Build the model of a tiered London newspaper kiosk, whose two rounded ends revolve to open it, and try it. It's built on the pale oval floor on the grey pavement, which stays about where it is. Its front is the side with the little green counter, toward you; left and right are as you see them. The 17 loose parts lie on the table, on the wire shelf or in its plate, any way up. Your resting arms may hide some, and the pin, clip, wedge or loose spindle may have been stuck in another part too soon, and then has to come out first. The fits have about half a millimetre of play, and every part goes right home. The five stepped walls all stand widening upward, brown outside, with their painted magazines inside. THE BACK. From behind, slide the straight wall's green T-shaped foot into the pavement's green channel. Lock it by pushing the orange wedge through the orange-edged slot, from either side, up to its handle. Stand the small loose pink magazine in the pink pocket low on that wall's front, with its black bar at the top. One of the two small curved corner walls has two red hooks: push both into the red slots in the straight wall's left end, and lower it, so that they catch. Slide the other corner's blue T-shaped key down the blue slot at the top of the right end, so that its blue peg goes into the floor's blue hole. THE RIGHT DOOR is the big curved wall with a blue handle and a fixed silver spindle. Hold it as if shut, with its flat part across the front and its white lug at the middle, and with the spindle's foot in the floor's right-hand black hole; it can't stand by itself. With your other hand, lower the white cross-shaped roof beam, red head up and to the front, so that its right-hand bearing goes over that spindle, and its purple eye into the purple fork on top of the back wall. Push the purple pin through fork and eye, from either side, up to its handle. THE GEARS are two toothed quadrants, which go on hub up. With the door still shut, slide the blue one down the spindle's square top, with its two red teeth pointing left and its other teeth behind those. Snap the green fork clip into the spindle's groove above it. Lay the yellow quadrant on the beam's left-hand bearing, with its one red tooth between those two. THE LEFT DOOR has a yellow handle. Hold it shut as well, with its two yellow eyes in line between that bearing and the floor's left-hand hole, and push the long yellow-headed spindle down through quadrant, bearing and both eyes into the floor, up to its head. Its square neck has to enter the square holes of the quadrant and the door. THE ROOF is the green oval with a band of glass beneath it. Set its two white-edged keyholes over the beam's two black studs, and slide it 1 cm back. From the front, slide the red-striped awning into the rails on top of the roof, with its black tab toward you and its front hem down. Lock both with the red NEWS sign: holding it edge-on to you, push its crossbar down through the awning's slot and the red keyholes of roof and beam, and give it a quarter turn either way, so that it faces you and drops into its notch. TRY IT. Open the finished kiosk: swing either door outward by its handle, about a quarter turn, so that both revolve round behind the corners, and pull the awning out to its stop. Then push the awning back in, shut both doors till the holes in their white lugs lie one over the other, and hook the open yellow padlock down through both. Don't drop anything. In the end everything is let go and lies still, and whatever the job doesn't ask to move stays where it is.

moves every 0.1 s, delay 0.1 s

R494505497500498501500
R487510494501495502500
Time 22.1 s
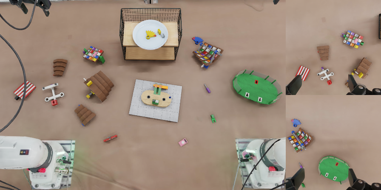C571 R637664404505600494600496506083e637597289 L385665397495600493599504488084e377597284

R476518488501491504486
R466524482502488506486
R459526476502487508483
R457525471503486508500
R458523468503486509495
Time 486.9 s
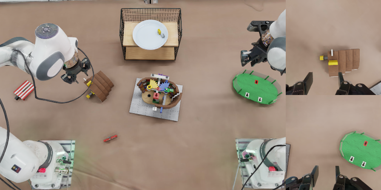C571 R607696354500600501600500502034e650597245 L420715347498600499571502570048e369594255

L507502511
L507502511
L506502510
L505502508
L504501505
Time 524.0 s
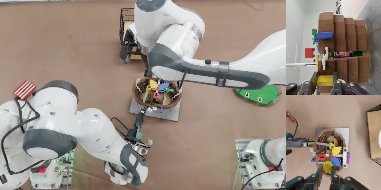C571 R502677338502600502518497598017e608602285 L495733317534495594499600505028e437625280

L506499502500495499490
L506500499500493500490
L504501498500491500490
L502501497500490500490
L501500496501489499490
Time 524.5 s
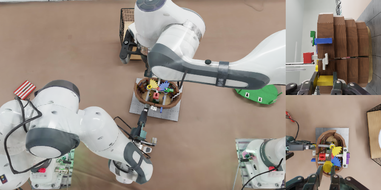C571 R502677338502600502518497598017e608602285 L498733319530496595499600505028e437627281

L499500495501491499490
L498500495501494499490
L496500495501495499490
L500500500500500500490
hold
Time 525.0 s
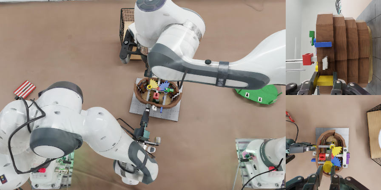C571 R502677338502600502518497598017e608602285 L499733319525496597498600505028e439629281

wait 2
L499500499
L498500498
L498500497501500499490
L497500496
L497500496
L497500496
L497500496
L497500496
L497500496
L497500496
L497500496
L497500497
L497499498
L497499499
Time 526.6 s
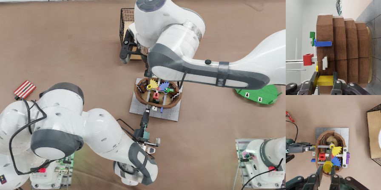C571 R502677338502600502518497598017e608602285 L499733318526495596498600506028e439629280

L497499500
L497499501
L497499501
L497499501
L498499500
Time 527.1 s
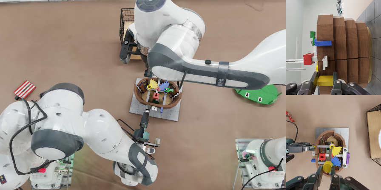C571 R502677338502600502518497598017e608602285 L499733318525495597499600506028e439629280

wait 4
R501502500
R501504501
R501508501
R501512502
R501516503499500500490
R501519503
R501519504
